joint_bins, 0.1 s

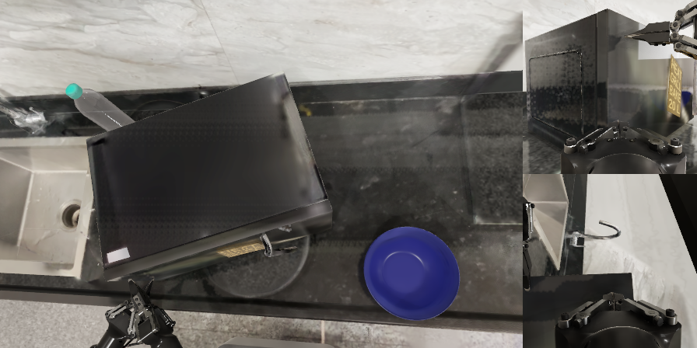R joints -39 79 -22 128 -82 -25 -43, 449 176 214, 79 61 1, 0 -1 100, 0. L joints 96 -45 -40 -127 -43 -2 11, 449 197 90, 87 -49 0, -49 -87 1, 0. Camera 476 -193 885, 27 18 -95, 5 -98 -17

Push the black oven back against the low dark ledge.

127 128 127 130 128 128 128 0 128 128 128 128 129 128 127 0
